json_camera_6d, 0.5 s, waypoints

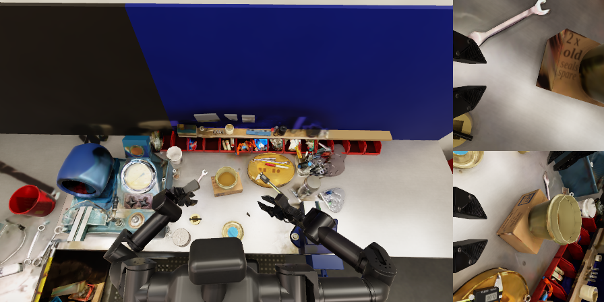R 188 266 1242, -57 -15 81, 66 -67 34, 28. L -186 273 1335, 32 25 91, 45 81 -38, 30. Camera 1402, -1 -45 -89
{"right": {"position": [0.188, 0.266, 1.242], "rotation": [-0.487, -0.726, -0.485, 0.660, -0.670, 0.340], "gripper": 0.028}, "left": {"position": [-0.186, 0.273, 1.335], "rotation": [0.834, -0.533, -0.144, 0.450, 0.807, -0.381], "gripper": 0.030}}

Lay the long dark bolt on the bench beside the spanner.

{"right": {"position": [0.188, 0.266, 1.242], "rotation": [-0.487, -0.726, -0.485, 0.660, -0.670, 0.340], "gripper": 0.028}, "left": {"position": [-0.190, 0.354, 1.273], "rotation": [0.964, -0.133, -0.230, 0.015, 0.892, -0.453], "gripper": 0.030}}
